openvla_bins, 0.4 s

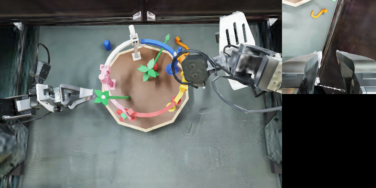R 195 -123 519, 0 -42 91, -31 -86 -40, 25. L -134 0 576, 98 -21 3, 1 22 97, 21. Camera 718, -1 -22 -98

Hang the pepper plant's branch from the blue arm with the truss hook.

139 99 154 99 111 175 103 128 128 128 128 128 128 85
